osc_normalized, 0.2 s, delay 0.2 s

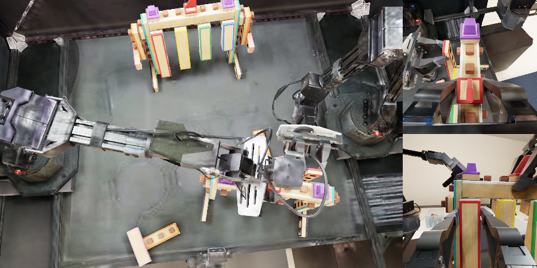R -148 -233 203, -94 24 25, 25 97 3, 31. L -182 -138 249, -19 -68 -71, -96 26 0, 31. Camera -273 25 910, 32 -2 -95, -11 -99 -1

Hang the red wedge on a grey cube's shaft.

[0.002, 0.001, 0.002, 0.000, 0.000, 0.000, 1.00, 0.003, 0.003, -0.002, -0.003, -0.002, 0.000, 1.00]
